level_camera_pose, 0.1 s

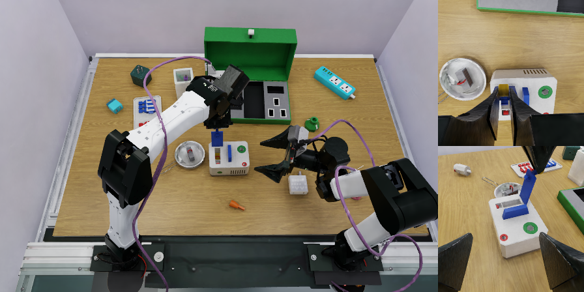R 124 813 431, -97 -1 25, 25 0 97, 82. L -4 799 529, -1 86 51, 100 -1 4, 12. Camera 947, 0 87 49, 100 0 0
R531703358403499525525500597082 L499700382499586551600499504012

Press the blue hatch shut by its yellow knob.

L499700382498587550600500504000
